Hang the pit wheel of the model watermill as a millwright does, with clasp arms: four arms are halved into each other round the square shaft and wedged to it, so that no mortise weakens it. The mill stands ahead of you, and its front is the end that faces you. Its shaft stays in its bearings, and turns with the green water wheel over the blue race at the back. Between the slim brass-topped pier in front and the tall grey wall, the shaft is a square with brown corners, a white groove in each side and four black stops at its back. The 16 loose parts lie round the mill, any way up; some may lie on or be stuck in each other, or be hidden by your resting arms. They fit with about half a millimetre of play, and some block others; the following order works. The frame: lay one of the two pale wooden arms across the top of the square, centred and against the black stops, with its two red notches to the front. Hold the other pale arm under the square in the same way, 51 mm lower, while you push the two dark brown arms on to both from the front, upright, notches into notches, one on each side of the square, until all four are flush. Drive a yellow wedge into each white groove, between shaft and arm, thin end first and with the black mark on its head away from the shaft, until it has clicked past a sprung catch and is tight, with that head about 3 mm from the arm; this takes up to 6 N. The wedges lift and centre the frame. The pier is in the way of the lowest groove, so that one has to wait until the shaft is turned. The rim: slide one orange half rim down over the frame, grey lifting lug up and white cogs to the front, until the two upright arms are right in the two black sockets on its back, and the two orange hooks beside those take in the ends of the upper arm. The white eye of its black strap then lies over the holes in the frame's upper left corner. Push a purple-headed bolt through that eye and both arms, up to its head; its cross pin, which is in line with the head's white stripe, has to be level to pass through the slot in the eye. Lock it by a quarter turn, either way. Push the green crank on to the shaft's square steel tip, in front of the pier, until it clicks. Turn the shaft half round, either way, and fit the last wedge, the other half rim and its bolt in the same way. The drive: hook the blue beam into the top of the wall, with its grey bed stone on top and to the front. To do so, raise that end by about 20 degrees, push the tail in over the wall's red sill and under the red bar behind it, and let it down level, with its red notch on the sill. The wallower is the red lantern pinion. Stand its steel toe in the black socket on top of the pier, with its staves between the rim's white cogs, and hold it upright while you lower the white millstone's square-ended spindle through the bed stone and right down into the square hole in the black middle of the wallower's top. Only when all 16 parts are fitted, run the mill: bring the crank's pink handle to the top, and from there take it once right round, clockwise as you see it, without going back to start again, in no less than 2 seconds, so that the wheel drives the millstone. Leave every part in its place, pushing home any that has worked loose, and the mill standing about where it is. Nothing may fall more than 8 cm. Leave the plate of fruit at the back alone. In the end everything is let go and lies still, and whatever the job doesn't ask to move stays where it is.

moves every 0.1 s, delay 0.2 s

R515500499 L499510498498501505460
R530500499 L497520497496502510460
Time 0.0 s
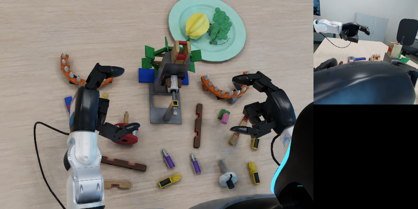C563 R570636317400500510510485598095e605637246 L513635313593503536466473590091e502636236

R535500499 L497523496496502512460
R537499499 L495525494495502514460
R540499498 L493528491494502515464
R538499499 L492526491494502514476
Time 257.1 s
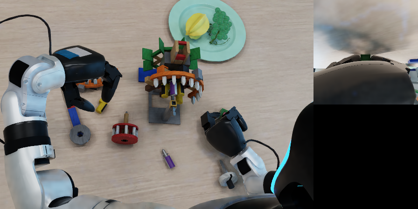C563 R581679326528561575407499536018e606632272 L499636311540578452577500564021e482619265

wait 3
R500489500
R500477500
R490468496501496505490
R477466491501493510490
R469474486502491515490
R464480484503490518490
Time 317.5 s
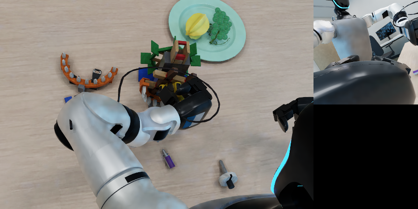C563 R600636302424471442436553556021e629609272 L543651329479549585594535504025e497605289

L501499491499501500505
L501495485499501500505
L500490477498499498490
L500487474498497496490
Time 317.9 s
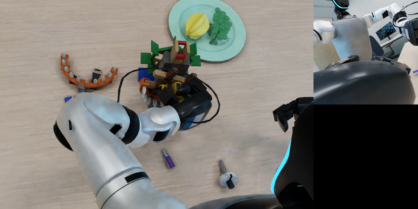C563 R600636302424471442436553556021e629609272 L543650327479550584594535503026e496605289

L499486476497492490494
L499486480496488486500
L497488486495486483500
L495487490496485482500
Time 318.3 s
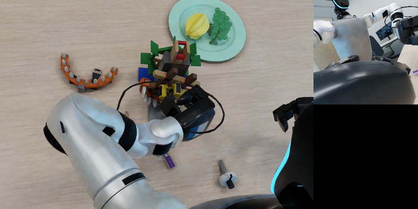C563 R600636302424471442436553556021e629609272 L542646320475554580595527512021e493604287

L492489493496485483500e498506496
L491490495496485483500e498505497
L489493497495485483500
L488495498495485482500
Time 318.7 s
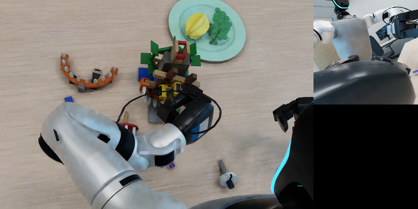C563 R600636302424471442436553556021e629609272 L538642318471564571594507532021e491607285

L485495502495484482500
L484496504495484482500
L482497505495484483500
L481498506495484483500
